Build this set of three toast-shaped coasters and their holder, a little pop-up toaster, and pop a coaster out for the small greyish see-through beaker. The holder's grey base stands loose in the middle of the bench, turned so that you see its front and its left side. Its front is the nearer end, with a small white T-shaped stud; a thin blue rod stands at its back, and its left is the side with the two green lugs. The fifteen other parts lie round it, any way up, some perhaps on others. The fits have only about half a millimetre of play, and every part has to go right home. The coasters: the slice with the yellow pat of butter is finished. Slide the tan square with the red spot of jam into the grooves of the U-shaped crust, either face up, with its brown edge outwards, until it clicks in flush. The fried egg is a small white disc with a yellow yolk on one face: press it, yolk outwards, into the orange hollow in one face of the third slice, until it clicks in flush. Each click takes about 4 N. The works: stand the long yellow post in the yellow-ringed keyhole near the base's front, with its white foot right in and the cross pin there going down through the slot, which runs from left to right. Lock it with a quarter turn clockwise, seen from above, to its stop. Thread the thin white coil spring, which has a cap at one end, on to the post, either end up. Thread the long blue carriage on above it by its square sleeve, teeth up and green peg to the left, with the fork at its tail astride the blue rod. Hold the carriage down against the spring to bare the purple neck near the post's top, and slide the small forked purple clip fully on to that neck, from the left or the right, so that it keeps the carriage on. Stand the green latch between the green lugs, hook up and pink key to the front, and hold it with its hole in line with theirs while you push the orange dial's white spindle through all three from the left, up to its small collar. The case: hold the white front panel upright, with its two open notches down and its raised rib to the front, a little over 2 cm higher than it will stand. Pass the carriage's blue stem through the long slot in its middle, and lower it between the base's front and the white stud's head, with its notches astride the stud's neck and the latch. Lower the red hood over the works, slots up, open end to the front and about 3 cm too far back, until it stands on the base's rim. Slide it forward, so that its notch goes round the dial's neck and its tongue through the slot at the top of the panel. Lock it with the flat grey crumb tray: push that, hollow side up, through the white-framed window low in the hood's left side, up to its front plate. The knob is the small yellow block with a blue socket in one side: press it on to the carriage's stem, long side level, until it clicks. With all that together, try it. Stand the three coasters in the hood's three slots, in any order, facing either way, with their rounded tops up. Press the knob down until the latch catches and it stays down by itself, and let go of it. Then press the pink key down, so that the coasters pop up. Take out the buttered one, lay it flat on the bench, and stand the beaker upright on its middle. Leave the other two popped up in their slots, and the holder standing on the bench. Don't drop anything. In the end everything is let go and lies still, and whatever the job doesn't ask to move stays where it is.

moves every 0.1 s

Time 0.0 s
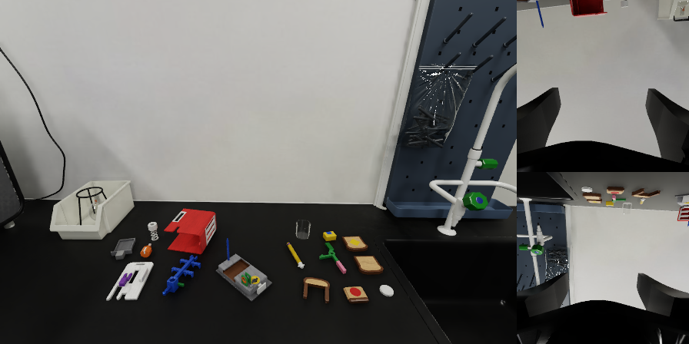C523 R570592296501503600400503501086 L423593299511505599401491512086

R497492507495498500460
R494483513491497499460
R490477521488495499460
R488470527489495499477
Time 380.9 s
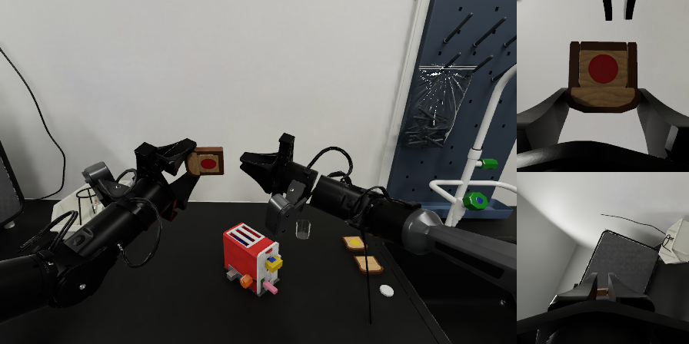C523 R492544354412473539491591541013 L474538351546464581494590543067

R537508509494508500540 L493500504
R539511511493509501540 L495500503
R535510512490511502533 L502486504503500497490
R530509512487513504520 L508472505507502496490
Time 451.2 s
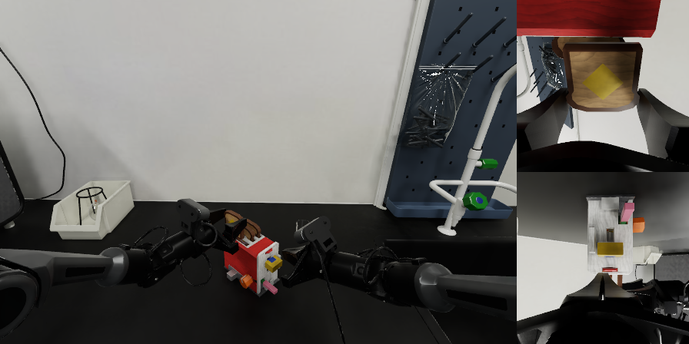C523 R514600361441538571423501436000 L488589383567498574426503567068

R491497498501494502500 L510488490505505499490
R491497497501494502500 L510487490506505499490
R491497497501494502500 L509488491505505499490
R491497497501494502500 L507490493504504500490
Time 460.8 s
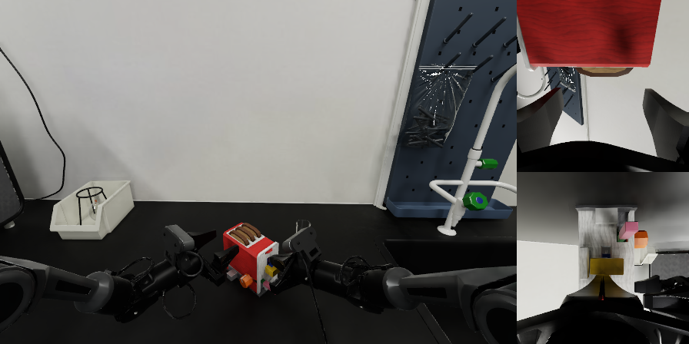C523 R508609366436533569426500432000 L483599372571496570430501571080

R498521496498498498500
R498519496498498498500
R498518496497498498500
R498518496497498497500
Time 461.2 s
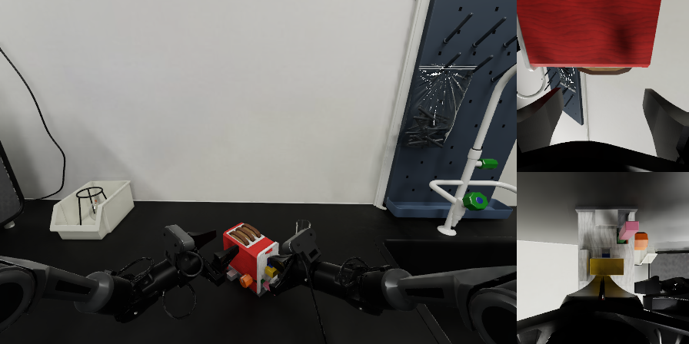C523 R508610366436532569427500432000 L483599372571496570430501571080

R498518496497499497500
R498518496497498497500
R499516496498499498500
R499511496
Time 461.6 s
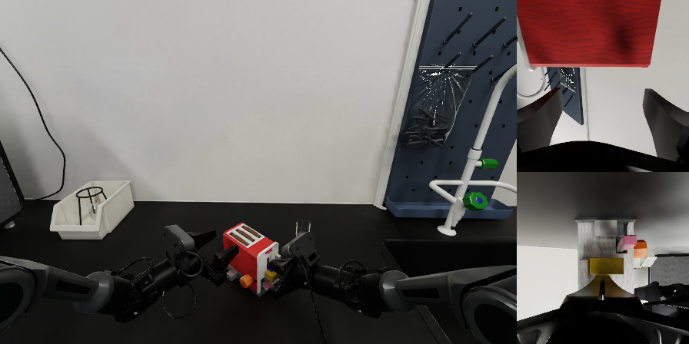C523 R508613365436534569427500432000 L483599372571496570430501571080

R499506497
R500503498
R500503498
R500502499
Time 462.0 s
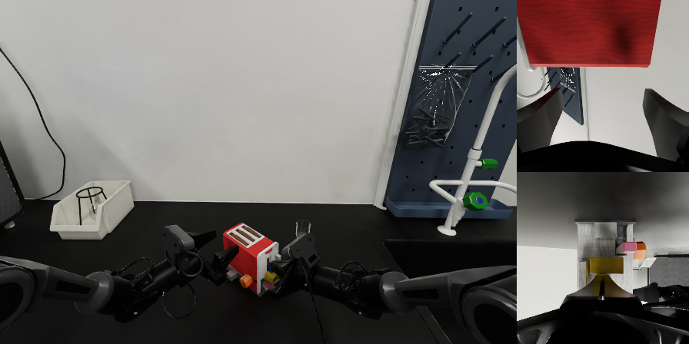C523 R508614365436534569427500432000 L483599372571496570430501571080

R500502499
R500502499
R500502499
R500502499
R500502499
R500502499
R500497499
R500492499
R500488499
R500483499
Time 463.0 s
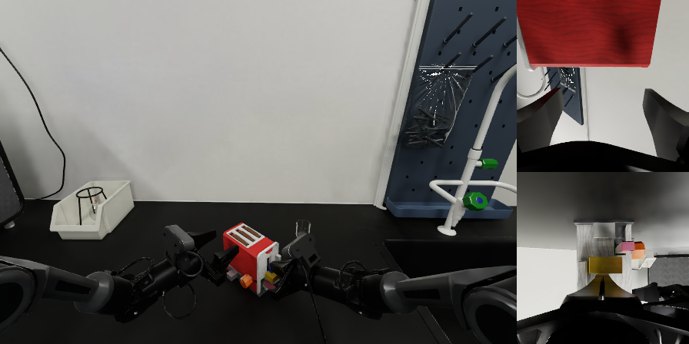C523 R508614365436535568427499432000 L483599372571496570430501571080

R503481496
R506480493
R506482494
R506483495
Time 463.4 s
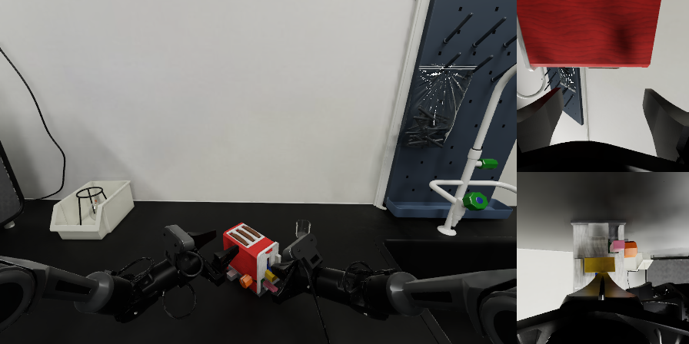C523 R508613361436538567428499431000 L483599372571496570430501571080

R506483496
R507482496
R508482497503501501500
R508480498503501502500
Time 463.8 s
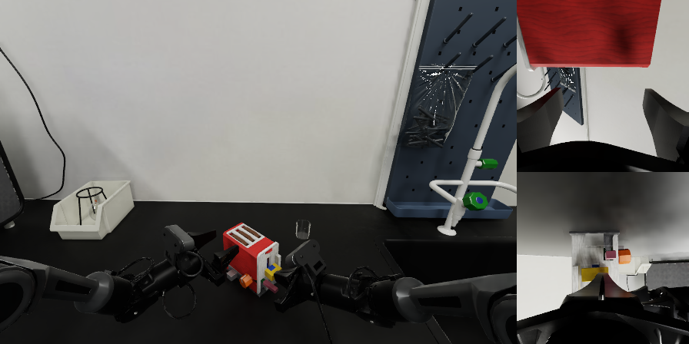C523 R510615358437541566428498431000 L483599372571496570430501571080

R506474500505500503500
R504471502506500504500
R502472505506500504500
R501472506506500504500
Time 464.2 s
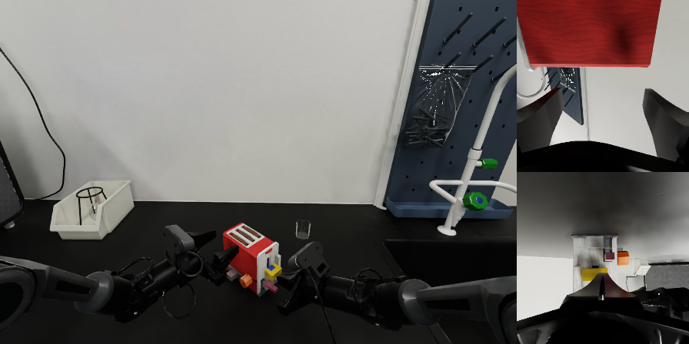C523 R511615356437542565428499431000 L483599372571496570430501571080

R500472507506500504500
R500472507506501504500
R500472507506501505500
R500476507506501504500
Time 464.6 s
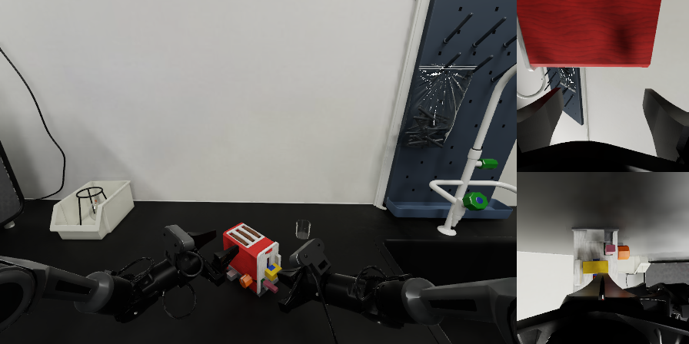C523 R512612356437540566428500431000 L483599372571496570430501571080

R500483506504500503500
R499489504503500502500
R499494502
R499498500
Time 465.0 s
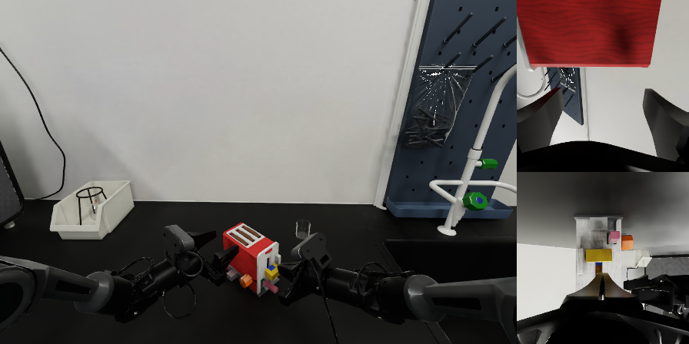C523 R512609358436537568427500431000 L483599372571496570430501571080

hold
hold
R495507497
R491514493
R489521491
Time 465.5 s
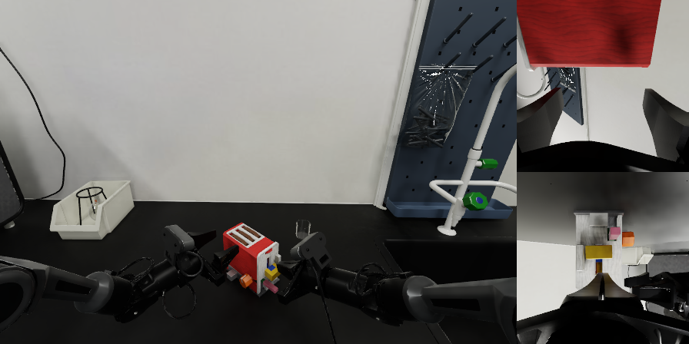C523 R511608358436534569427500432000 L483599372571496570430501571080

R489529489498500499500
R493531492
R496529495
R498525496
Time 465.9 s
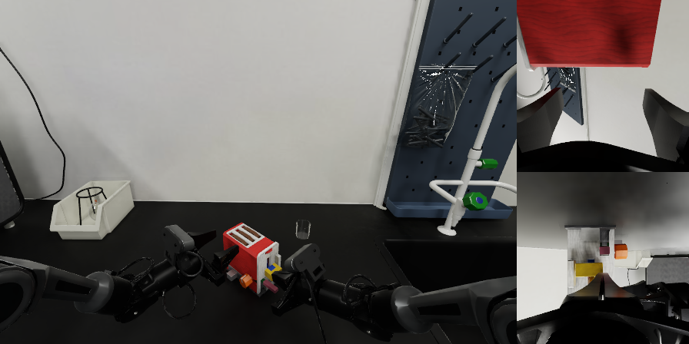C523 R508614357437535569426500433000 L483599372571496570430501571080

R498522496
R498520495
R498519494
R498519494
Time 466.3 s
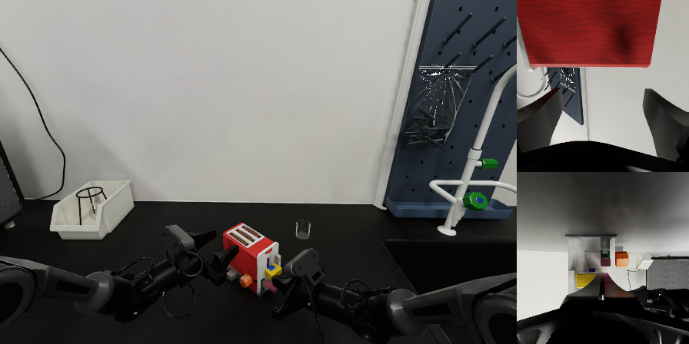C523 R509617357437535569426500433000 L483599372571496570430501571080

R498519494
R498519494
R498518494
R498515494
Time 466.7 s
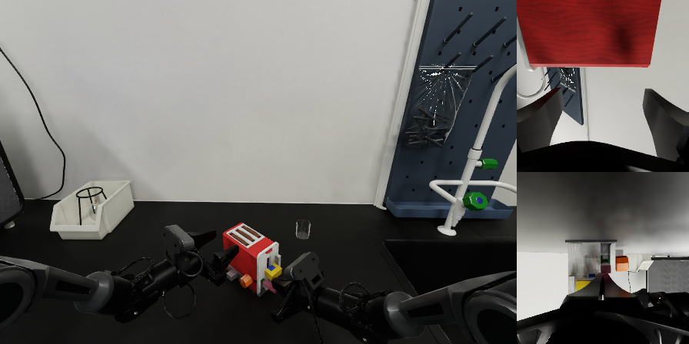C523 R508619357437534570426500433000 L483599372571496570430501571080

R498515493
R498515493
R498515493498498498500
R498514493498498498500
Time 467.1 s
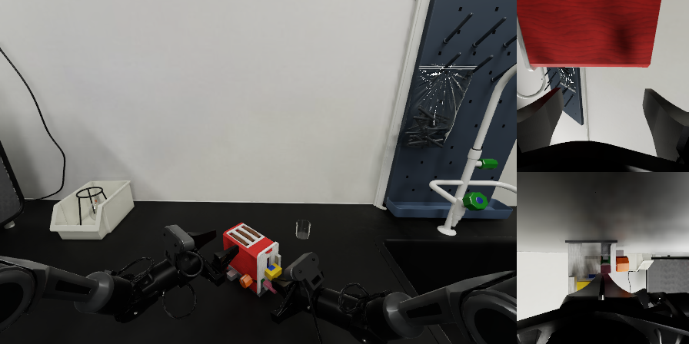C523 R508620357437534570426500433000 L483599372571496570430501571080

R498514492498498498500
R499512493
R499508496
R499503498
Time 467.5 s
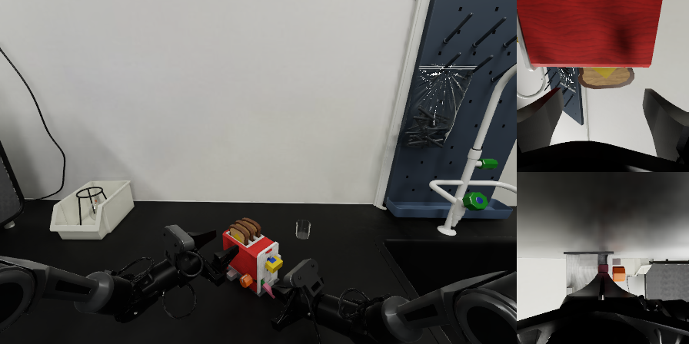C523 R508623355437536568427499432000 L483599372571496570430501571080

hold
R499498500
R500498500
R500498500
R500498500
R500498500
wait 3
R501494500 L506499506501499498500
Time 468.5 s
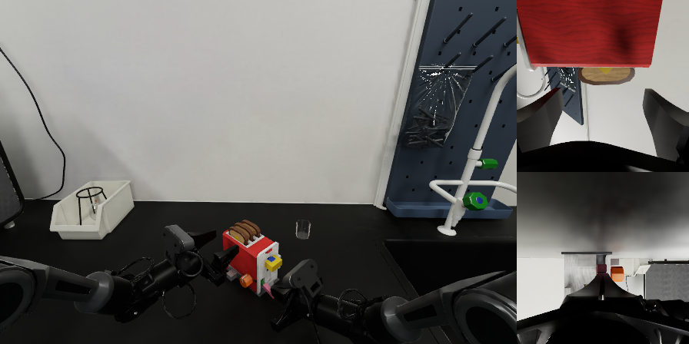C523 R508623355436536568427500432000 L483599372571496570430501571080

R502489500 L512499512503498496500
R503484500 L514498516504498495500
R504483500 L516499517503499495500
R508485497 L514499514502500496500
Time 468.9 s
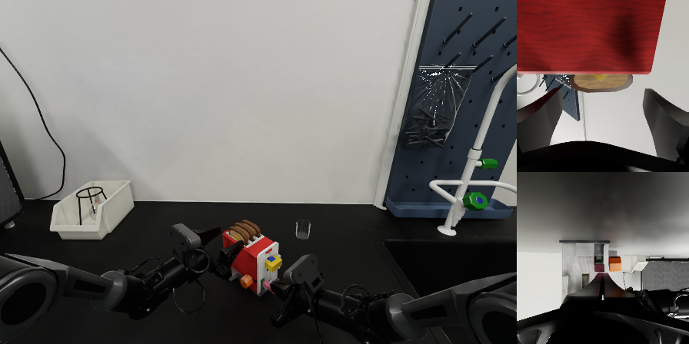C523 R508619354435535567428501430000 L485599377569491572428502570080

R511487495 L512498511
R511490495 L510498507
R511494496498502500500 L509498505
R510496496498502500500 L508498505
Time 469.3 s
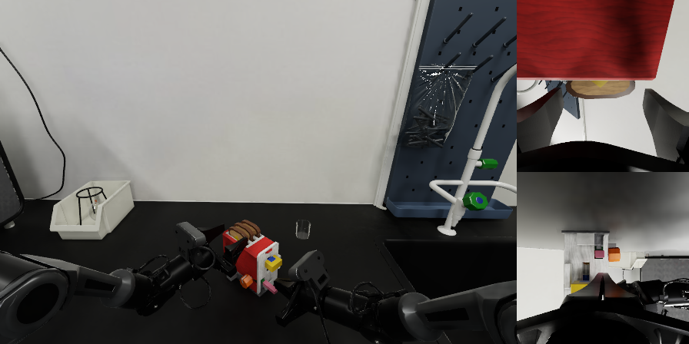C523 R510615352435534567428501430000 L488599379569489571428502570080

R510497496498503499500 L507499505
R509496496498502499500 L506500505
R509496497498502500500 L506501504
R510497497498502500500 L507501504
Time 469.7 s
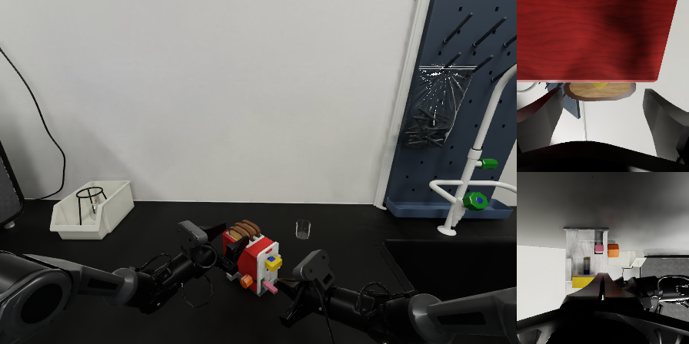C523 R512613350435534567428501430000 L488599380569488571428502570080

R508500499498503500500 L506500504
R506501500498503500500 L505500503
R505502502498502500500 L504500502
R504502502498502500500 L504500502
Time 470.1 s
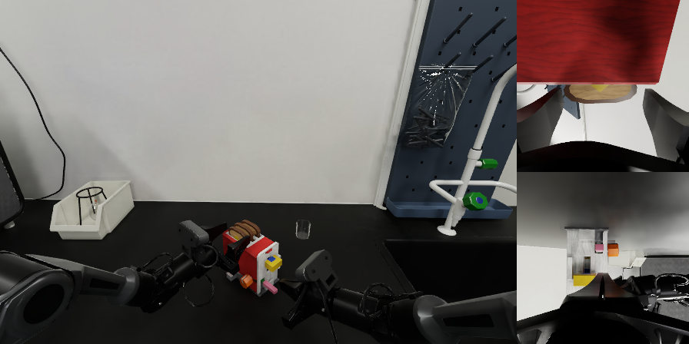C523 R512612350435535567428501430000 L489599380569488571428502570080

R504502503498502500500 L504500502
R504501503498502500500 L504500502
R504501502 L503500501
R503501502 L502500501
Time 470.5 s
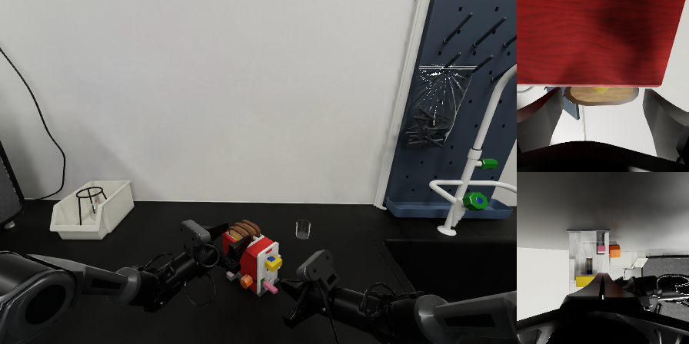C523 R513613350436536568427500431000 L490599381569489571428503570080

hold
hold
L500500500500500500460
L500500500500500500460
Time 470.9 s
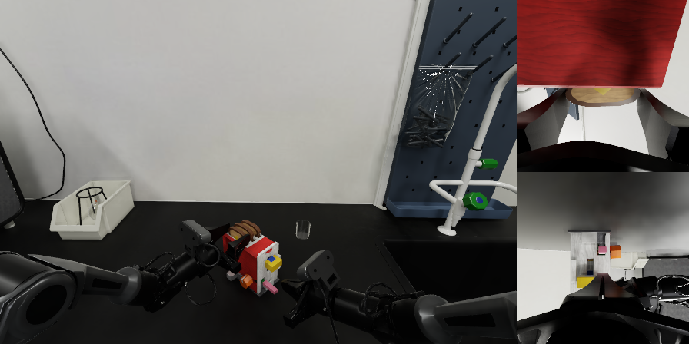C523 R513613350436536568427500432000 L490599381569489571428503570068

L500500500500500500460
L500500500500500500460
L500500500500500500460
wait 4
R503494495501501500540 L500495499
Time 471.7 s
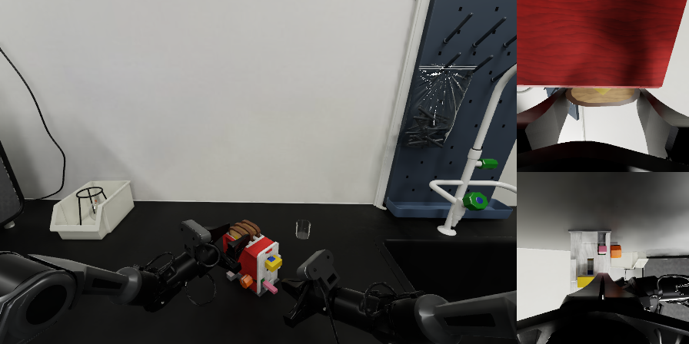C523 R513613350436536568427500432005 L490599381569489571428503570067

R507489490502502500540 L500490499
R513481485503502501540 L499482500
R517478483504503501534 L498474500
R519473489505504502520 L499467499
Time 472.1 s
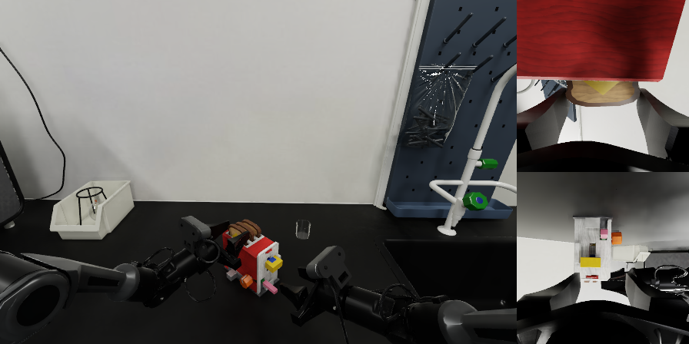C523 R517605347437531571425502434060 L490596381569491572428504569067

R519470493507505502507 L499462498
R519470503507506502500 L497456497505500500490
R518471511506507501500 L495452496506499499490
R517474520504509501500 L490458494506498499490
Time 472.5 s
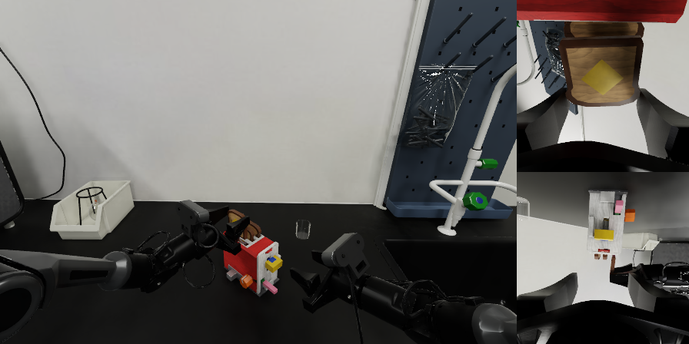C523 R522595347440524577422507437063 L490586381569489572428503569067

R516474527504510501500 L486467493504497500490
R514476532503510502500 L487481493500495504490
R513478535502510503500 L488493494496493507490
R512482538501509503500 L487501496492490510490
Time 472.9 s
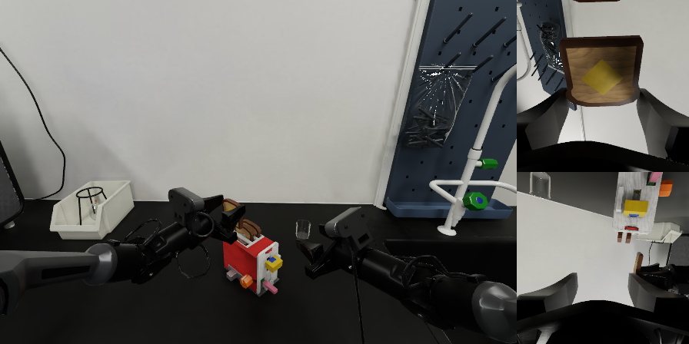C523 R527583358449517584416511447063 L486577379565490575424500565067

R511488540500509503500 L485504496491489512490
R511493541499509502500 L485507494489488514490
R510494541499509502500 L484509492487488515490
R510495542499508503500 L482513491485488516490
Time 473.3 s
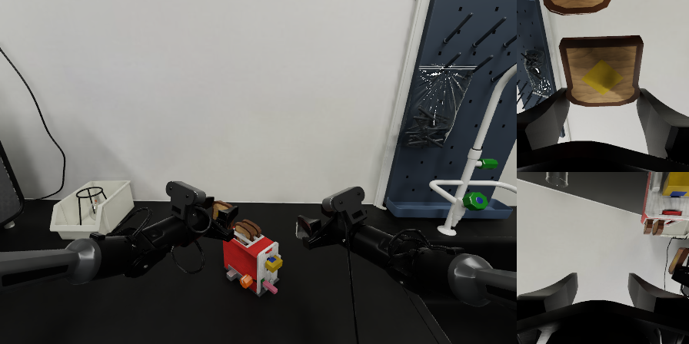C523 R530578371456515589412510455063 L481578378555509583417496555067

R509496543500508503500 L481516490484489516490
R508498543499507503500 L481519490483490516490
R507498543499507503500 L481520490482491516490
R507500542499507503500 L481520491482492515490
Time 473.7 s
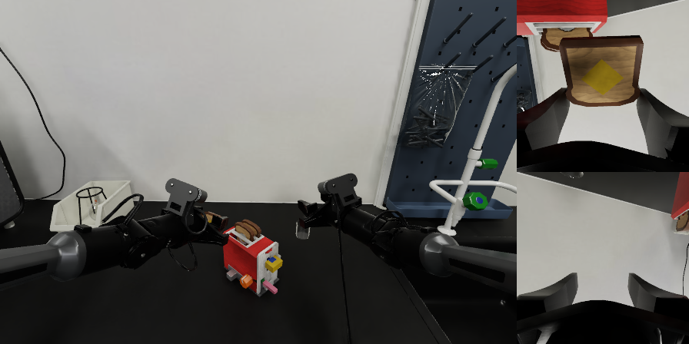C523 R532577385463514592408508461063 L475585374541534585412492546067

R506501542500507503500 L481520491481493515490
R506503541500506503500 L480523491480494514490
R506504540500506503500 L480525491480495514490
R505506538499506502500 L481527491479496513490
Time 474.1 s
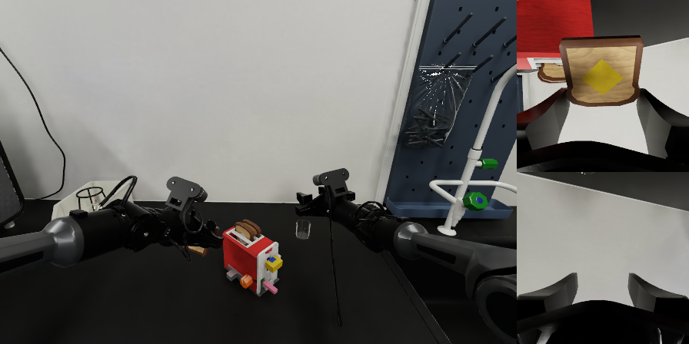C523 R534580400469514594405506468063 L469590371529556578409491541067

R504507536499506503500 L480530492478497513490
R504510534499506503500 L480535492476498513490
R503512533499505503500 L480537492475498512490
R502515530498505503500 L479538492475499512490
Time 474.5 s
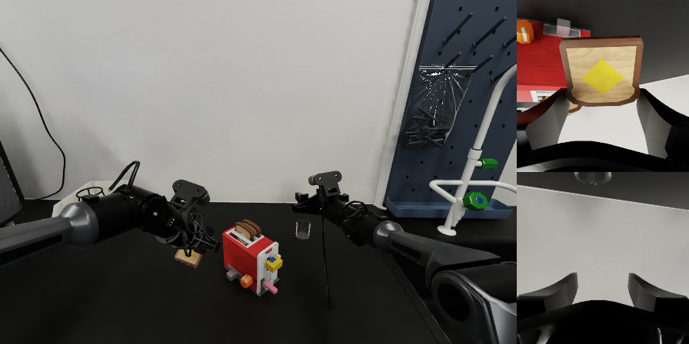C523 R536588412475517595403502474063 L466598368522575563409492541067

R500517527498504502500 L478539491474499511490
R500519522498503502500 L479539490474500510490
R500520518 L479539489473500509490
R499521513499500500500 L479542489474501509490
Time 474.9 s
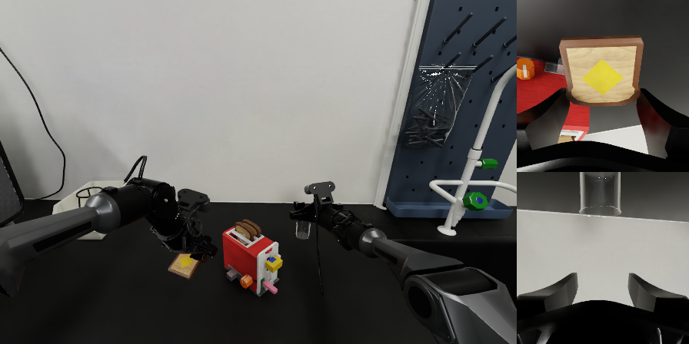C523 R536601420478522595403499478063 L462608367517589542409497542067

R500519510499500500500 L480544487475501508490
R500505505 L482535487481501507490
R499497502 L484532488485500507490
R499490501503500499500 L486528489489500506490
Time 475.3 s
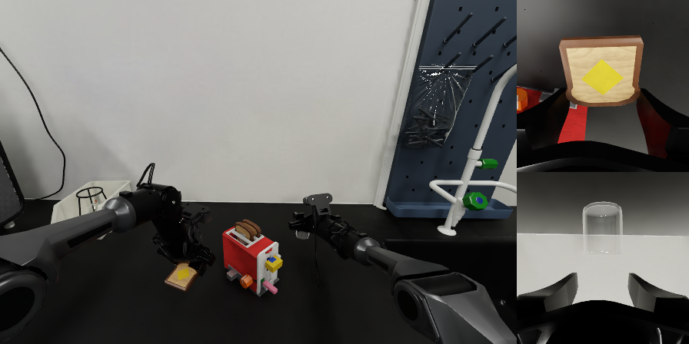C523 R537612422479526594402498479063 L460617366514595528410500543067

R498487501503499499500 L487527489489500506490
R497486501503499499500 L486526488490500506490
R497485501503499499500 L486523488490500506490
R498484500503499499500 L486519488491500505490
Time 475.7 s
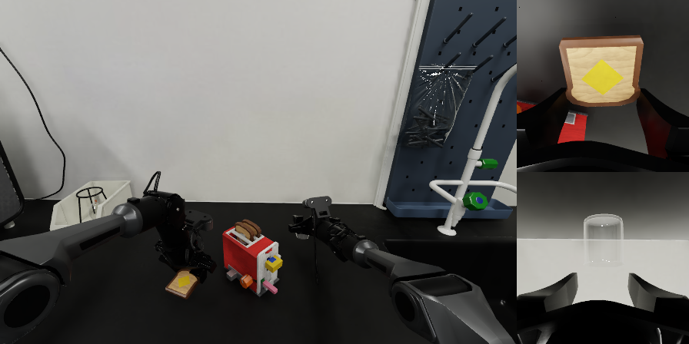C523 R537615422479528594402498479063 L460623365512596524410501543067

R498484500503499499500 L486518488491500505490
R498484500503499499500 L486517488492500505490
R498484500503499499500 L487517488492500505490
R498484500503499499500 L487517488492500505490
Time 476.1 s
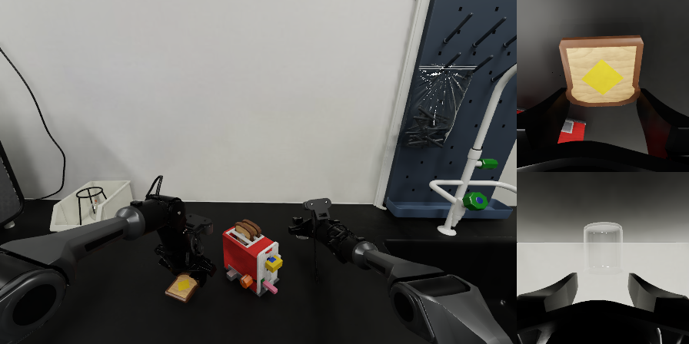C523 R537617422479529593402498479063 L459626365511597522409501542067

R498482501504499499500 L487515488492500505490
R498480501504499499500 L487512488493501505490
R498478500504499499500 L487509488493500505490
R498477500504499499500 L488507489494500505490
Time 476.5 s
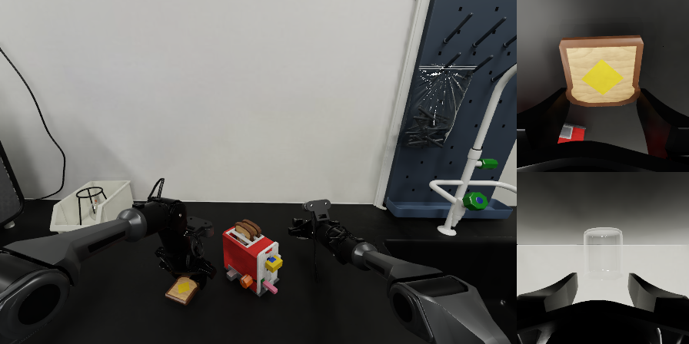C523 R537618422479529593402498479063 L459628365511597521409501542067

R498477500504499499500 L487507489494500505490
R498477500504499499500 L488507488494500505490
R499478500504500500500 L489507489494500504490
R499480500504500500500 L491506491495500503490
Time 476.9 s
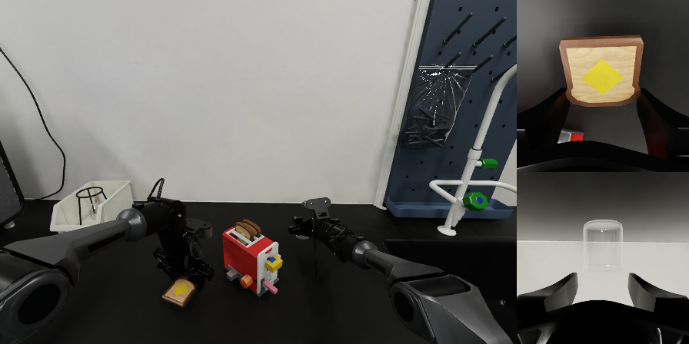C523 R537615422479528594402499478063 L457628363509598518409500542067

R499486500 L494505494497500502490
R499493500 L497503496
R498499500 L499502498
R498500500
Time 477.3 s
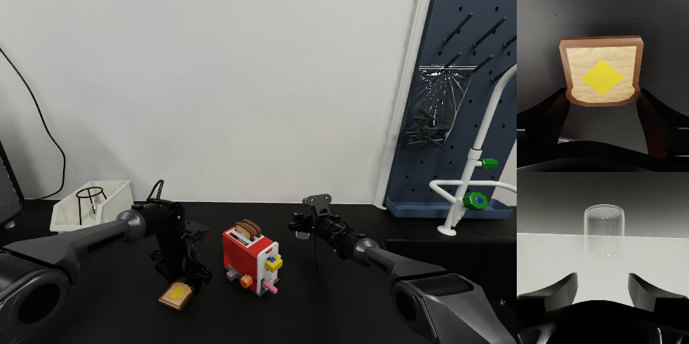C523 R537612422479526594402499478063 L456629362508598516409500542067

hold
hold
L501504500500501500490
L501508501501502500490
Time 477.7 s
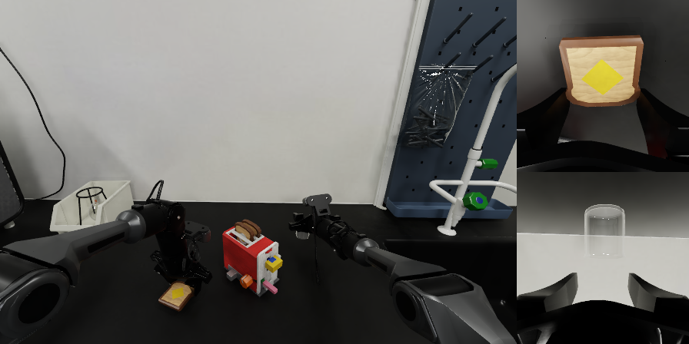C523 R537612422479526594402499479063 L456630362507598516409500542067

L502510501
L502510503502502500490
L502509504
L501508504
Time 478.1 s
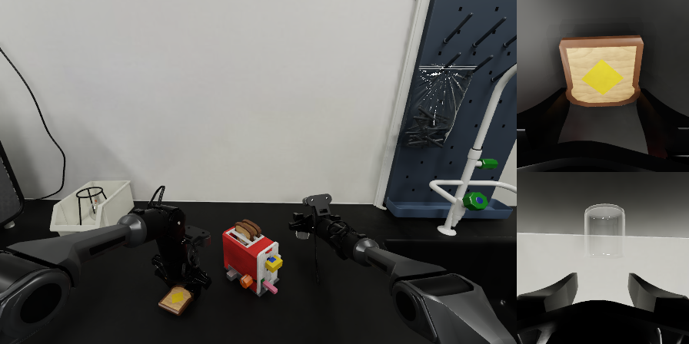C523 R537612422479526594402499479063 L456633361507598516410500544067

L501508504
L501508503
L502505503
L501503503
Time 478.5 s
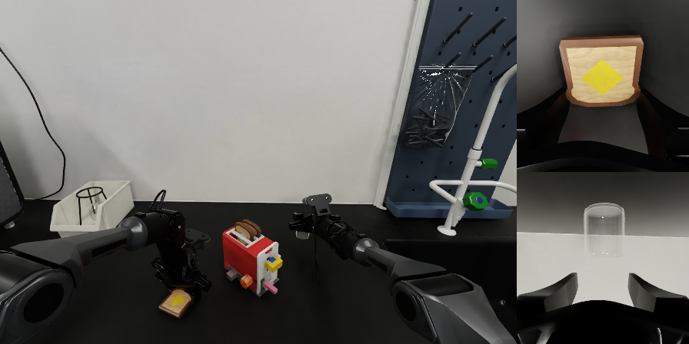C523 R537612423479526594402499478063 L456635361507598516410500544067

L501501504
L501500504
L502500503
L502500503
L501500503
L501500502
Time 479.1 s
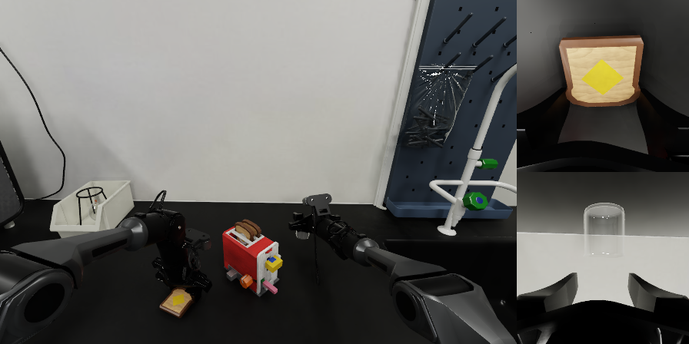C523 R537612423479526594402499478063 L456635362508598517410499544067

hold
hold
L500500500500500500514
L500500500500500500514
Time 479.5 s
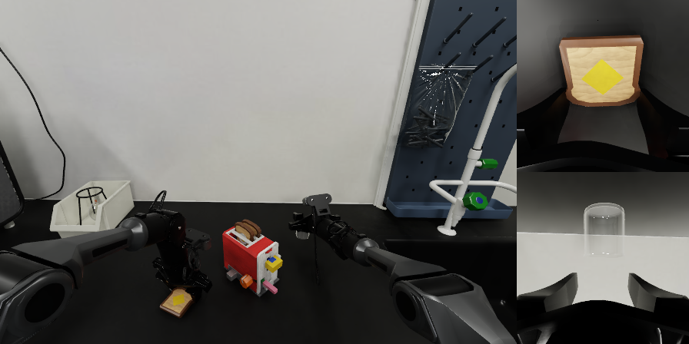C523 R537612423479526594402499478063 L456635362508598517410499544073

L500500500500500500511
hold
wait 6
R500510500
R500519500
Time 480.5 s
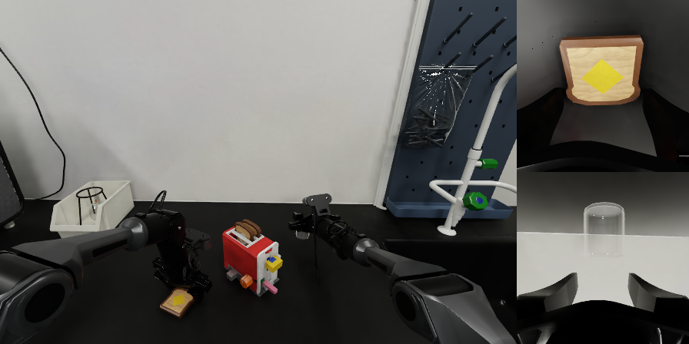C523 R537612423479525595402499478063 L456635362508598517410499544079

R500519500
R501523499
R500524499
R500522499
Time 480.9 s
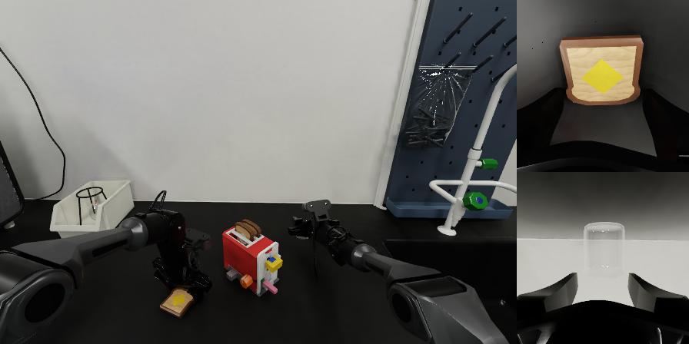C523 R537617423479524595402499478063 L456635362508598517410499544079

R499521499
R499518498
R499516498
R499515498
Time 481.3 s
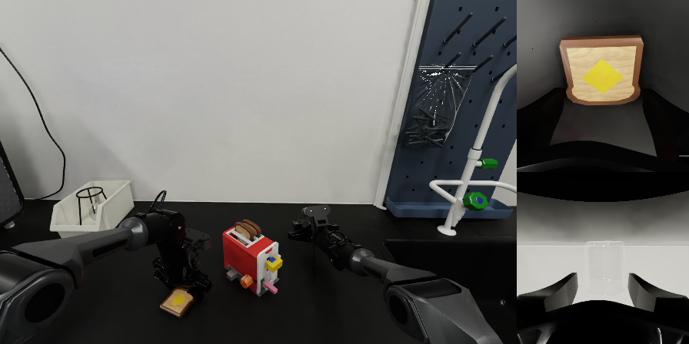C523 R537621423479525595402499479063 L456635362508598517410499544079

R499515498
R499516498
R499514498
R499510498
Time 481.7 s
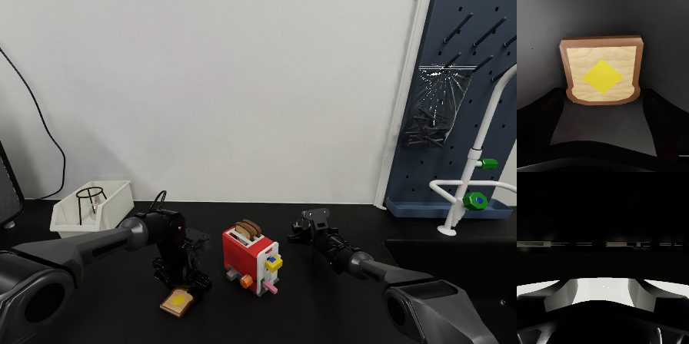C523 R537624423479525595402499479063 L456635362508598517410499544079

R499508498
R499506498
R499506498
R499506498
R500505498
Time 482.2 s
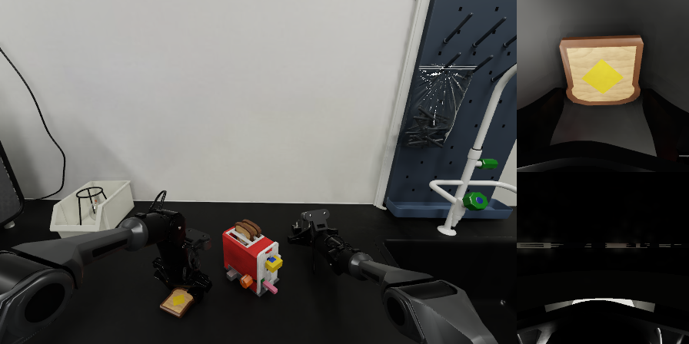C523 R537624423479525594402499478063 L456635362508598517410499544079

R500504499
R500502500
hold
hold
